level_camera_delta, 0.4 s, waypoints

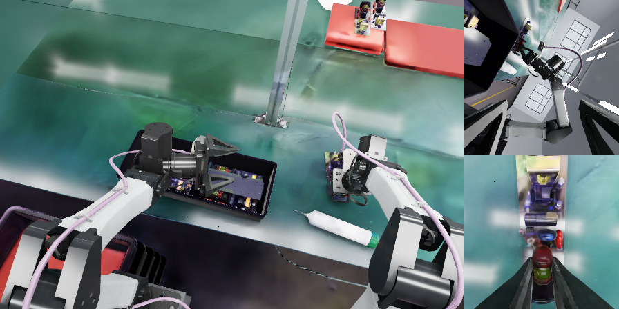R 327 777 304, 3 96 26, 99 -1 -10, 21. L -3 605 289, 97 19 11, 12 -86 49, 87. Camera 814, 0 89 47, 100 0 0

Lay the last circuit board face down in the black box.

R496472496500501501479 L500500500500501500501
